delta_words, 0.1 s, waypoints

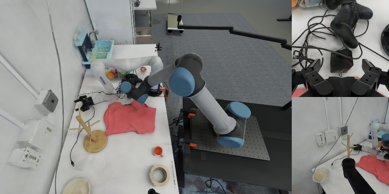R -135 934 764, -1 84 54, 100 0 3, 85. Camera 1010, 0 80 61, 100 0 0

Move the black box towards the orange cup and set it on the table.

R down 11 away 2 tipaway 0 close 1
